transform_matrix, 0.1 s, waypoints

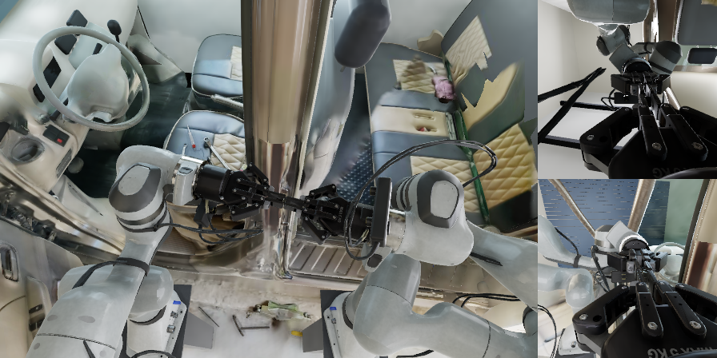R 144 -74 629, 24 97 0, 97 -24 -1, 10. L 151 -49 631, -24 -97 0, 97 -24 0, 12. Camera -132 -24 1215, 49 0 -87, 3 -100 2
right matrix: 0.005 0.970 0.243 0.144 -0.003 -0.243 0.970 -0.074 1.000 -0.006 0.002 0.629; gripper: 0.010
left matrix: -0.005 0.971 -0.241 0.151 -0.003 -0.241 -0.971 -0.049 -1.000 -0.004 0.004 0.631; gripper: 0.012

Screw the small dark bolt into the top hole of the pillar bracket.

right matrix: 0.007 0.968 0.250 0.145 -0.010 -0.250 0.968 -0.074 1.000 -0.009 0.008 0.629; gripper: 0.000
left matrix: -0.004 0.970 -0.242 0.150 0.000 -0.242 -0.970 -0.049 -1.000 -0.004 0.001 0.631; gripper: 0.035
